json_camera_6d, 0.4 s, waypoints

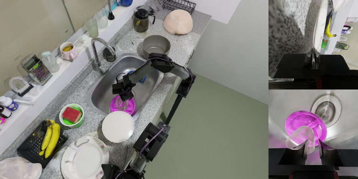R -59 78 1285, -16 32 93, 87 -39 29, 37. L -170 429 950, -91 6 41, -37 -58 -72, 4. Camera 1223, 0 -51 -86
{"right": {"position": [-0.059, 0.078, 1.285], "rotation": [-0.457, -0.863, 0.217, 0.875, -0.391, 0.286], "gripper": 0.037}, "left": {"position": [-0.170, 0.429, 0.950], "rotation": [-0.197, 0.810, -0.553, -0.368, -0.584, -0.724], "gripper": 0.004}}

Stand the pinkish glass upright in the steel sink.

{"right": {"position": [-0.059, 0.079, 1.285], "rotation": [-0.457, -0.863, 0.217, 0.875, -0.391, 0.286], "gripper": 0.031}, "left": {"position": [-0.171, 0.431, 0.949], "rotation": [-0.193, 0.807, -0.558, -0.368, -0.587, -0.721], "gripper": 0.000}}
